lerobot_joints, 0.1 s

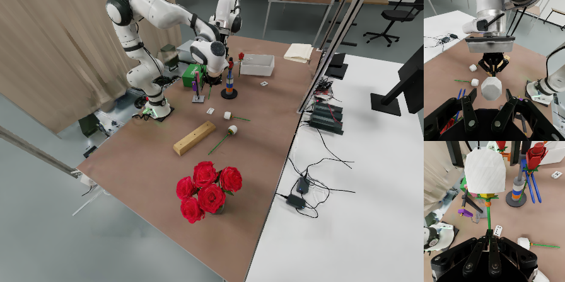R joints -10 -9 20 -132 28 102 -114, 376 -343 266, -36 36 -86, 89 41 -20, 6. L joints -44 29 -27 -86 5 153 -3, 354 -245 369, 14 -65 -74, -90 -40 19, 76. Camera 871 -1132 882, -33 50 -80, 86 50 -5
{"right_j1.pos": -9.8, "right_j2.pos": -8.9, "right_j3.pos": 19.5, "right_j4.pos": -131.7, "right_j5.pos": 28.5, "right_j6.pos": 102.1, "right_j7.pos": -113.6, "right_grip.pos": 7, "left_j1.pos": -44.0, "left_j2.pos": 29.3, "left_j3.pos": -26.7, "left_j4.pos": -86.4, "left_j5.pos": 5.0, "left_j6.pos": 153.1, "left_j7.pos": -2.9, "left_grip.pos": 86}

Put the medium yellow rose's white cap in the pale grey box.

{"right_j1.pos": -9.8, "right_j2.pos": -8.9, "right_j3.pos": 19.5, "right_j4.pos": -131.7, "right_j5.pos": 28.5, "right_j6.pos": 102.1, "right_j7.pos": -113.6, "right_grip.pos": 0, "left_j1.pos": -45.6, "left_j2.pos": 31.3, "left_j3.pos": -25.6, "left_j4.pos": -83.8, "left_j5.pos": 5.9, "left_j6.pos": 152.6, "left_j7.pos": -4.9, "left_grip.pos": 87}
